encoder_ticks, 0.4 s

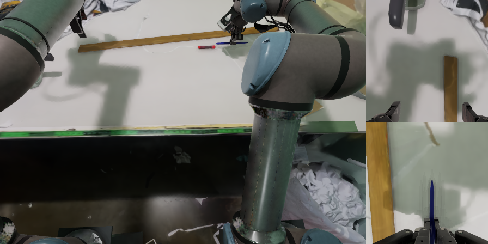R joints 85 -40 61 -111 -91 -97, 802 -244 37, 0 0 -100, -100 -3 0, 8. L joints 83 -53 65 -102 -89 77, 750 346 167, 0 0 -100, 99 11 0, 88. Camera 76 10 778, 42 -3 -91, -3 -100 1
3010,1598,2738,784,1018,948,8,2991,1446,2785,890,1034,2929,88

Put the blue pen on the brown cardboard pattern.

3010,1586,2725,808,1018,948,0,2991,1446,2785,890,1034,2929,88
